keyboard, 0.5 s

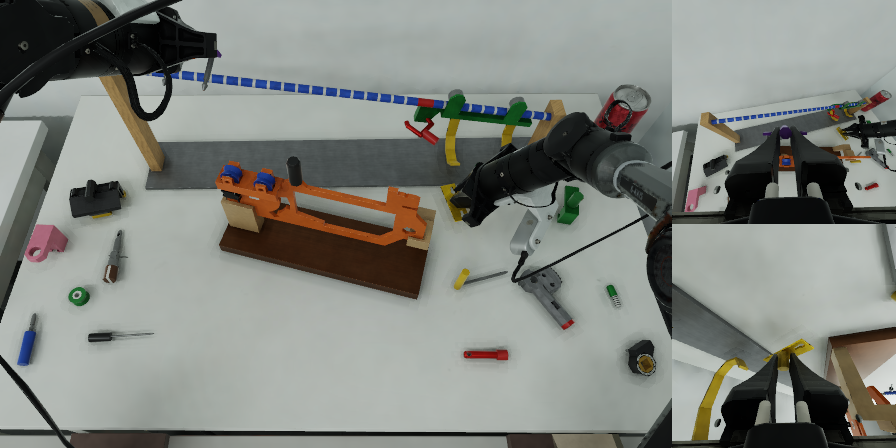R 185 649 426, -42 87 26, -52 1 -85, 13. L -161 335 407, 25 63 74, 96 -8 -25, 12. Camera 705, -1 87 50, 100 1 0

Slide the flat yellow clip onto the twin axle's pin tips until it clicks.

R> x13 L> d39 f102 w24 k13 e1 j7 x12
